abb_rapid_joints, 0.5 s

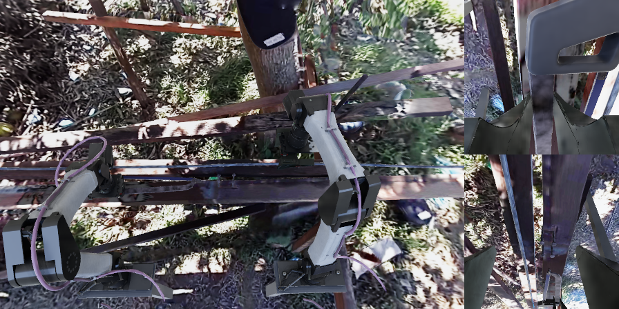R joints 11 106 108 -90 2 101, 340 -216 950, 4 -3 -100, -100 1 -4, 86. L joints 6 82 51 -48 -14 -87, 272 345 821, 18 26 -95, 98 6 20, 21. Camera -96 -25 1648, 53 -4 -84, -2 -100 3
T_ROB_R: MoveAbsJ [10.6,106.3,107.8,-89.8,2.1,101.4], vmax, fine, tool0;
T_ROB_R: g_MoveTo 86.3;
T_ROB_L: MoveAbsJ [6.2,82.0,51.4,-47.6,-13.7,-87.2], vmax, fine, tool0;
T_ROB_L: g_MoveTo 20.7;

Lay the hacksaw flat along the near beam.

T_ROB_R: g_MoveTo 86.9;
T_ROB_L: MoveAbsJ [7.0,83.1,47.7,-45.4,-14.5,-87.2], vmax, fine, tool0;
T_ROB_L: g_MoveTo 0.0;
